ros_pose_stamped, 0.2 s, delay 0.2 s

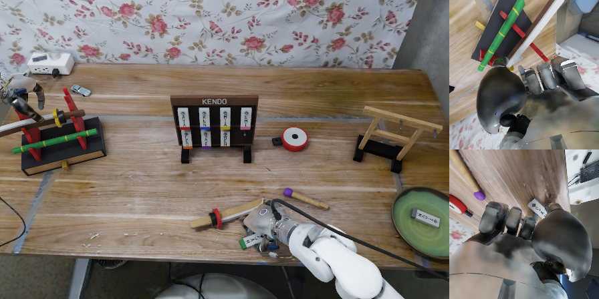R 351 -107 11, -8 25 -97, -94 -35 -1, 24, tips 32 -142 244, 31 -176 244, 29 -143 144, 51 -138 138, 63 -148 117. L 649 469 172, -2 5 -100, 95 30 0, 33, tips -44 148 230, -43 192 230, -14 157 133, 6 160 130, 24 168 117. Camera 32 -28 877, 57 0 -82, -1 -100 0
right_pose: {position: {x: 0.3506, y: -0.1067, z: 0.0108}, orientation: {x: -0.813, y: 0.566, z: 0.106, w: 0.078}}
right_gripper: {position: 0.0241}
right_thumb: {thumb_x: 0.0318, thumb_y: -0.1420, thumb_z: 0.2440}
right_index: {index_x: 0.0307, index_y: -0.1762, index_z: 0.2437}
right_middle: {middle_x: 0.0286, middle_y: -0.1428, middle_z: 0.1444}
right_ring: {ring_x: 0.0508, ring_y: -0.1385, ring_z: 0.1377}
right_little: {little_x: 0.0633, little_y: -0.1482, little_z: 0.1170}
left_pose: {position: {x: 0.6494, y: 0.4694, z: 0.1718}, orientation: {x: -0.592, y: -0.806, z: -0.015, w: 0.024}}
left_gripper: {position: 0.0335}
left_thumb: {thumb_x: -0.0445, thumb_y: 0.1478, thumb_z: 0.2299}
left_index: {index_x: -0.0430, index_y: 0.1915, index_z: 0.2295}
left_middle: {middle_x: -0.0141, middle_y: 0.1575, middle_z: 0.1331}
left_ring: {ring_x: 0.0055, ring_y: 0.1599, ring_z: 0.1303}
left_little: {little_x: 0.0235, little_y: 0.1682, little_z: 0.1168}

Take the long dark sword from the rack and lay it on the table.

right_pose: {position: {x: 0.3645, y: -0.1067, z: 0.0581}, orientation: {x: -0.835, y: 0.542, z: 0.063, w: 0.071}}
right_gripper: {position: 0.0068}
right_thumb: {thumb_x: 0.0317, thumb_y: -0.1419, thumb_z: 0.2440}
right_index: {index_x: 0.0307, index_y: -0.1761, index_z: 0.2437}
right_little: {little_x: 0.0633, little_y: -0.1483, little_z: 0.1170}
left_pose: {position: {x: 0.6495, y: 0.4693, z: 0.1719}, orientation: {x: -0.591, y: -0.806, z: -0.014, w: 0.023}}
left_gripper: {position: 0.0323}
left_thumb: {thumb_x: -0.0446, thumb_y: 0.1477, thumb_z: 0.2299}
left_index: {index_x: -0.0428, index_y: 0.1910, index_z: 0.2294}
